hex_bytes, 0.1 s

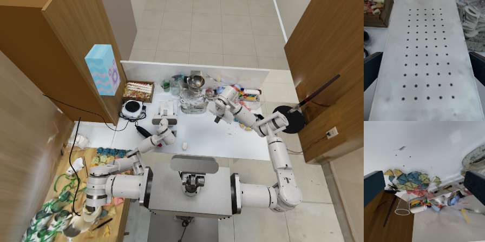R 267 1063 626, 23 93 30, -80 0 60, 94. L -97 1168 712, 0 69 72, 100 0 0, 94. Camera 1315, 1 87 49, 100 -1 0

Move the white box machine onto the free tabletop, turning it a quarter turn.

80080080080080080000083C7F975B800800800000
